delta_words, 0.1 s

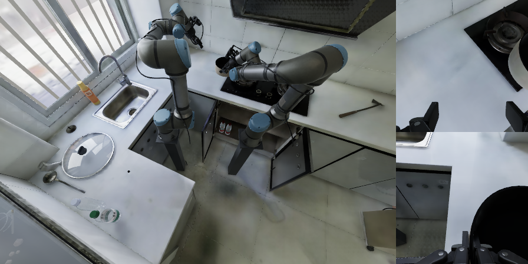R 161 754 1009, -58 74 33, 41 -8 91, 7. L -8 656 1197, 48 84 25, 51 -4 -86, 87. Camera 977, -2 85 52, 100 3 0

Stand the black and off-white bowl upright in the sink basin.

R right 0 tipaway 0 close 7 L right 89 down 1 near 33 tipnear 2 cw 12 tipleft 1 open 1
